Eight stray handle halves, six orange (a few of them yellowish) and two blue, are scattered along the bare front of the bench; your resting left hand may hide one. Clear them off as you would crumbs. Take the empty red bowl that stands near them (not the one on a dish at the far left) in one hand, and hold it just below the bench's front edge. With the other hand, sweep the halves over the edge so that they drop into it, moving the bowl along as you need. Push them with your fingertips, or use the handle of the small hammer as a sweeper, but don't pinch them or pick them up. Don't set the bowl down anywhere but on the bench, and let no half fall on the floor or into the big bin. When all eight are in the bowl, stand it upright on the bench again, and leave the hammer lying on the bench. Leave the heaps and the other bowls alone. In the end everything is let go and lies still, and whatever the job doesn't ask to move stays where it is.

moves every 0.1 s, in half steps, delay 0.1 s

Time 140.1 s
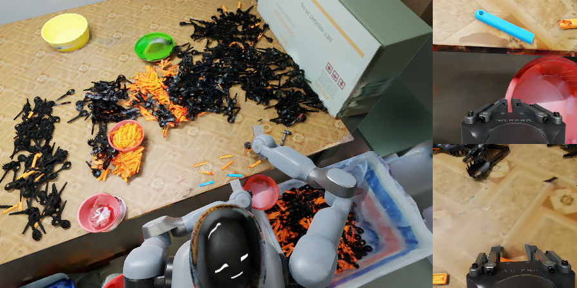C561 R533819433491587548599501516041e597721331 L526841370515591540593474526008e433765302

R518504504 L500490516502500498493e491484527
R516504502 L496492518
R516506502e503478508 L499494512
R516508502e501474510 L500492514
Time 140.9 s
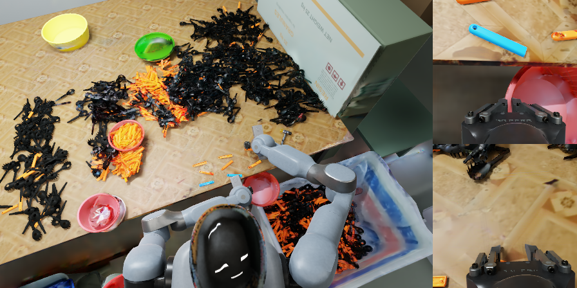C561 R533819434491587549599501516041e596717333 L527838374515590541592472526008e433762307

R518508498 L496502502
R519508496
R519508496
R519508496
R519508496
R519508496
R519508496
R519508496
R519508496
R519508496
R523504478
R525500461
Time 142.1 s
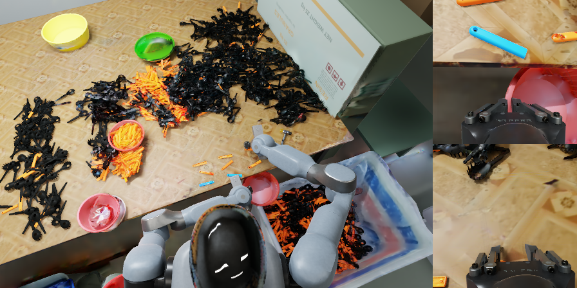C561 R534819433491587549599501516041e598716332 L526839374515590541593473526008e432762307

R527500445
R521500438
R522502436 Le492490515
R520502434e539482472 Le492488517
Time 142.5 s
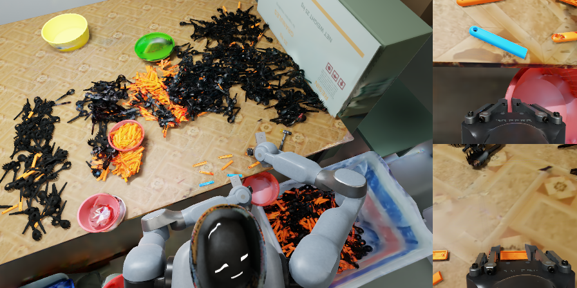C561 R536819421492587549599500516041e605715327 L526839374515590541592472526008e432761308

R522502434e540482470
R522500434 L502502496
R522502434
R522502434
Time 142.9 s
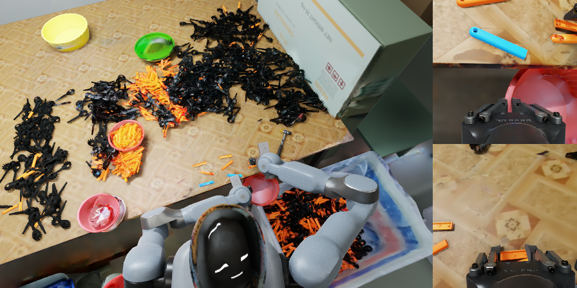C561 R539819408492587549599501516041e612714321 L526839374515590541593473526008e432760309

R522502434 Le492488517
R522502434 Le492486517
R522502434 L498498504
R522502432
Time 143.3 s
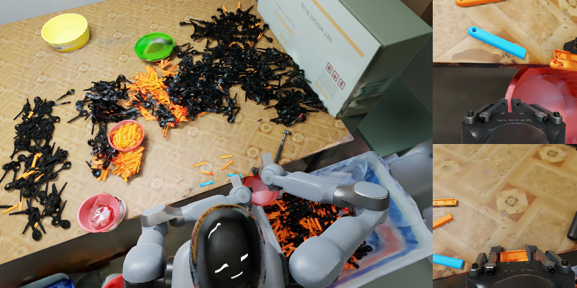C561 R541819395492587549599501516041e618712315 L527838374515590541593472526008e431759311

R513474455
R505448476e523486475
R479450506502492500500e507494495 L479498491
R458476515500482502500 L457496485e456488501
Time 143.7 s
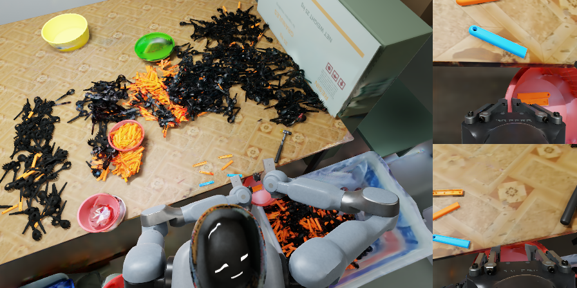C561 R539812389490587548598500519041e620711312 L525838374515590541593472526008e429758311

R449492524500482500500 L452496482498500502493e452488498
R454496533502484498500 L460492483
R450500530502482498500 L468492484
R454500531500484498500 L468496484
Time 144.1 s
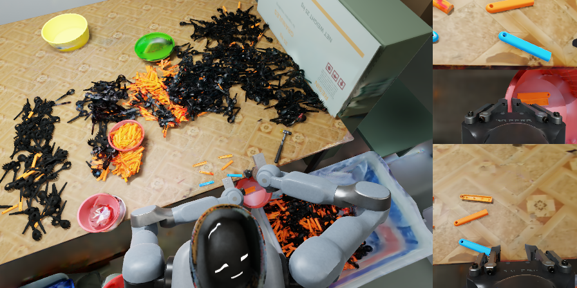C561 R527811393483587546595501533041e616712317 L516838371514590540593474527008e422757310

R452502531500484500500 L477496487500500502493
R454500535502484498500 L481496490
R456504533500484498500e462480546 L485496492
R452502533500482498500e458472547 L483500492
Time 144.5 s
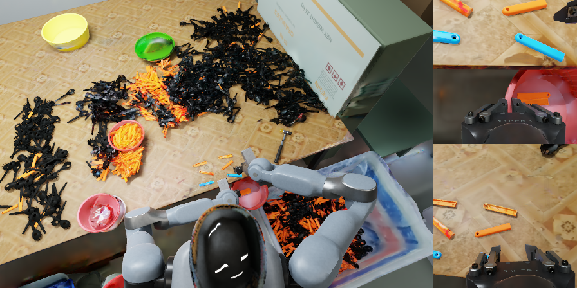C561 R511811398475587542588502548041e607713326 L510837369513591540593475527008e416756308

R462500536502486498500 L487500492
R466500532502488498500 L489498493
R475504525500488498500 L489498495
R481502524500488498500e470464533 L489498495498500502493
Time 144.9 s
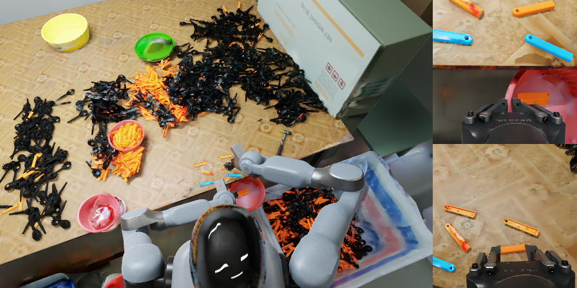C561 R499811402470587539581502559041e599710334 L507837367513591540593475527008e413755307

R491508521502492498500e472460529 L489500495e489490507
R495508524502496498500 L490498497
R502516514 L494498499
R506514515
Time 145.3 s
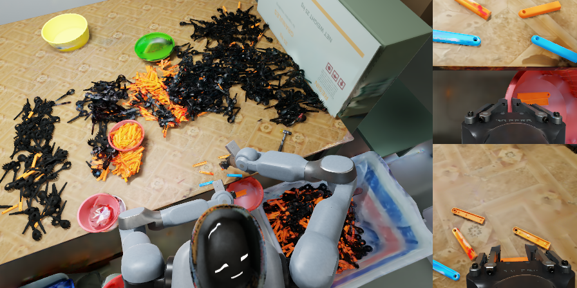C561 R495813404468587537577502563041e594706339 L505837367512591539593476527008e412754308

R511518509e486482513
R511518507e486476513
R515512512
R515512512
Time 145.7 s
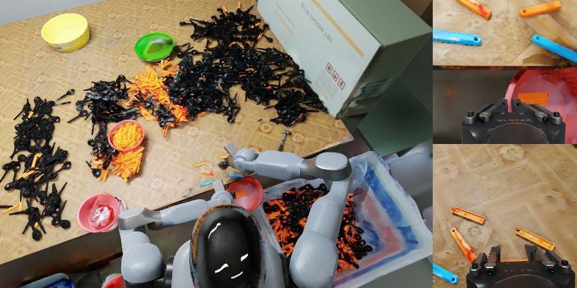C561 R494816405468587537577502563041e591705341 L505837367512591539593476527008e412754308

R515514510
R515516506
R515510506e497486506 Le497492510
R515504506e497484506 Le497492508
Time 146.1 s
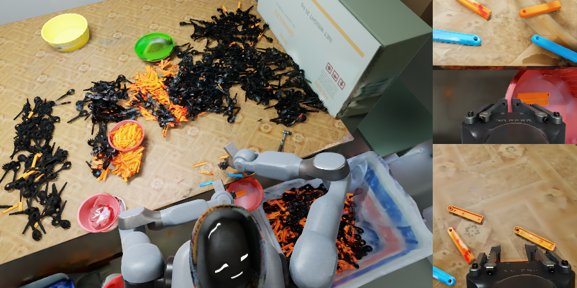C561 R494818405468587537578502563041e590705341 L505837366512591539593476527008e412754308

R515498510
R515498510
R515500508
R515500508
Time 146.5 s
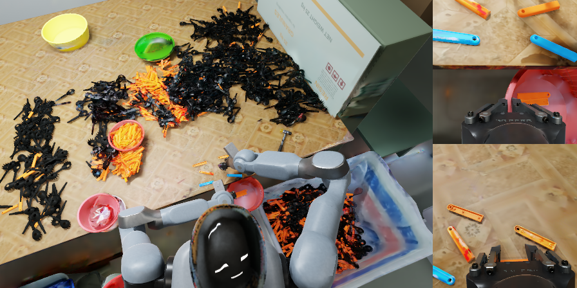C561 R494819405468587537578501563041e589704342 L506837367513591539593476527008e412754309

R511500507
R505498505
R504498502
hold
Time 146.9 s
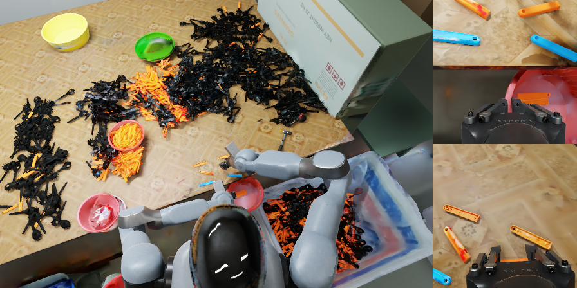C561 R496818406469587538578501562041e590704342 L505837367512591539593476527008e411753309

hold
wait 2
R510502487
R521506476
R530506463
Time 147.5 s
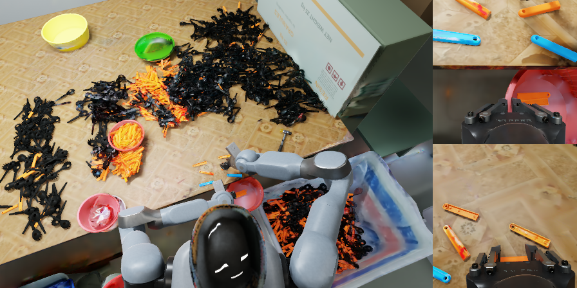C561 R498819404469587538578501562041e592703340 L505837367512591539593476527008e411753309

R534504454
R534502450
R534500450
R534502452
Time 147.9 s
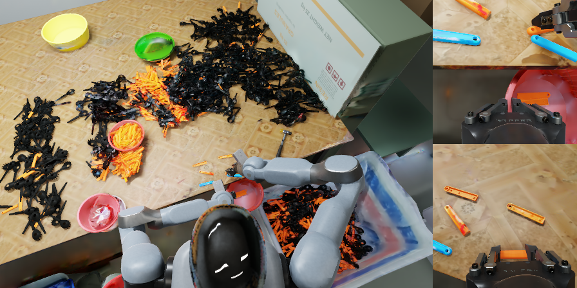C561 R505819396469587538579501562041e599702336 L505837367512591539593476527008e411753309

R534502452
R534500452
R536500450
R534502452
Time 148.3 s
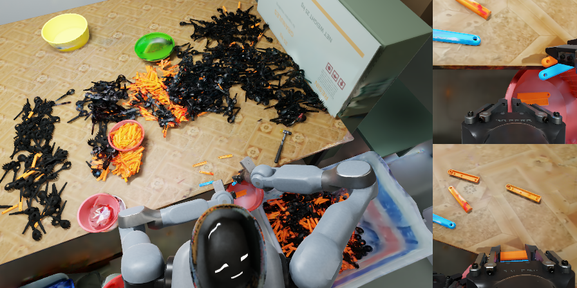C561 R514819386469587538578501562041e608700330 L505837367512591539593476527008e411753309

R534502452
R522474468
R510446487
R483450526502502500500
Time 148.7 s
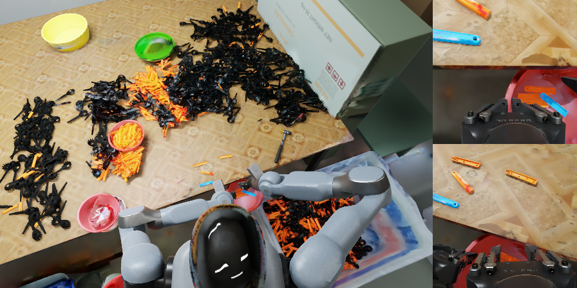C561 R519814380469587538578501562041e612698326 L505837366512591539593476527008e411753309

R470474549502506500500
R467490561
R472496567502506500500
R470498567502508500500
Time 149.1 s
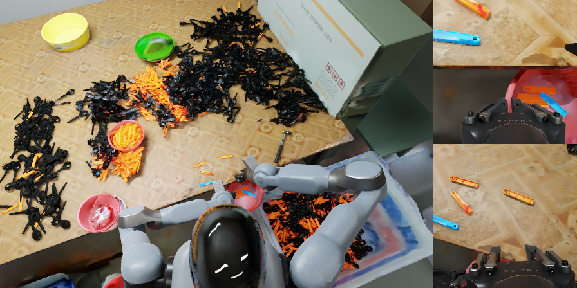C561 R513811391470587539581501559041e608697330 L505837366512591539593476527008e411753309

R470502565500508500500
R471502563500506500500
R470500565500506498500
R471502563500508500500
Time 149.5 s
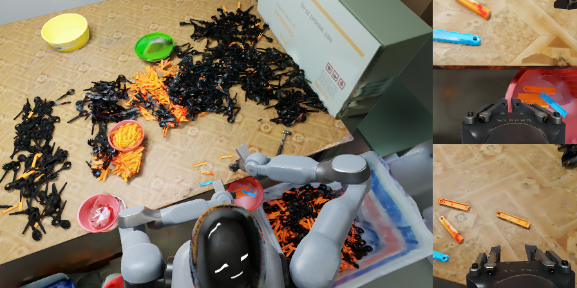C561 R506811403473587541584501555041e599699337 L505837366512591539593476527008e411753309

R470500565502508500500
R475502558500506500500
R474500553500506500500
R481502546500506500500
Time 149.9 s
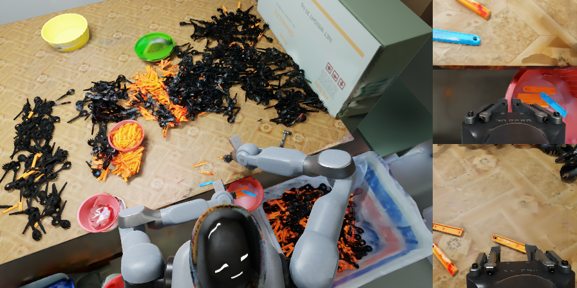C561 R500811415474587542586501551041e590701342 L505837366512591539593476527008e411753309

R484504536500506500500
R489510529e466496516
R489512523e468494514
R496512518
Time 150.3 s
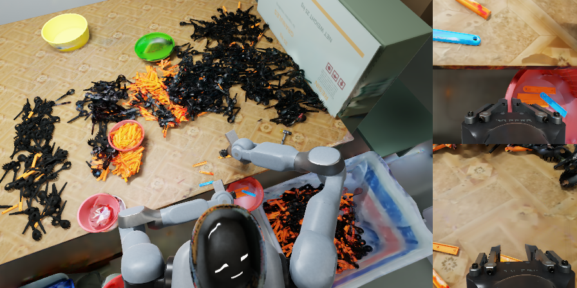C561 R497813421475587543587501549041e584701345 L505837366512591539593476527008e411753309

R496514514
R497518506
R498518502
R498516500e485498506
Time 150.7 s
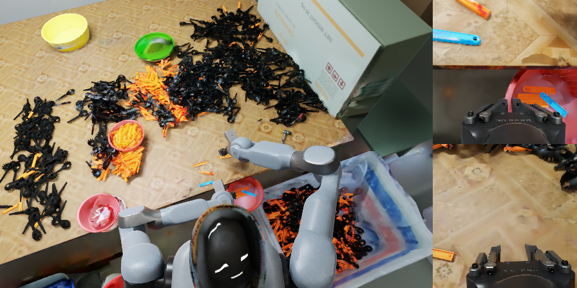C561 R497815423476587543588501548041e581702346 L505837366512591539593476527008e411753309

R498516500e485496506
R500512502
R500512502
R498510500
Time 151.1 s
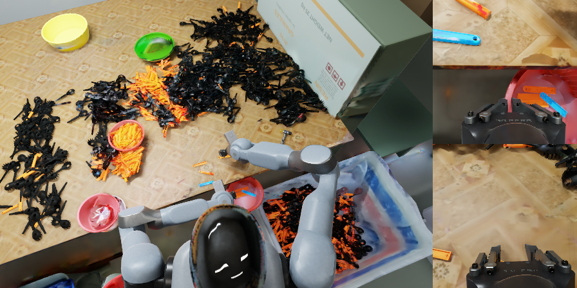C561 R497818423476587543588501548041e580702346 L505837366512591539593476527008e411753309

R498506498
hold
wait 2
R506504485
R516506470
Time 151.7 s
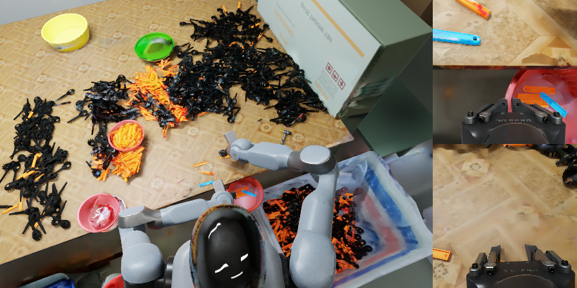C561 R497818422475587543587501548041e581702346 L505837366512591539593476527008e411753309

R526506453
R527504445
R527502443
R529500443
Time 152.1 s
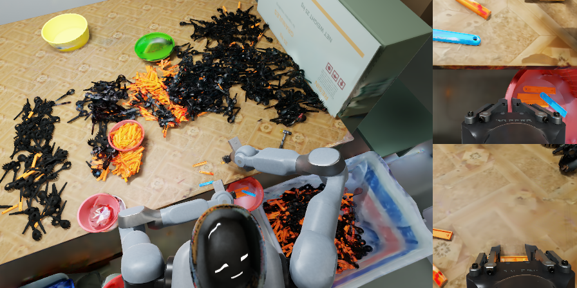C561 R503819413475587543588501548041e588701343 L505837366512591539593476527008e411753309

R529500443
R527500443
R527502443e543506473 Le497492510
R527500443e544508471 Le497490510
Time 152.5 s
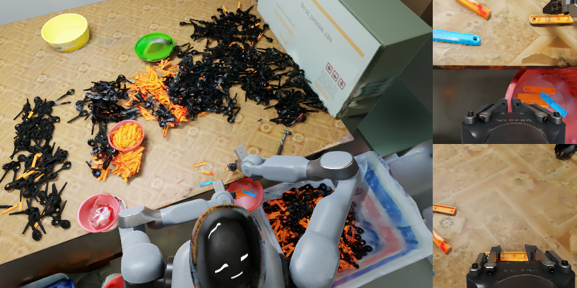C561 R510819402476587544587500548041e597700338 L506837366512591539593476527008e411753309

R525500440
R525500440
R527502441
R527502443
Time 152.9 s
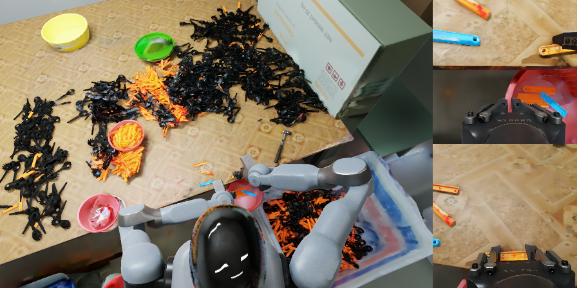C561 R516819391476587543588500548041e605700332 L505837367512591539593476527008e411752310

R527502443
R529502443e538508464
R515474459e534498468
R499446478
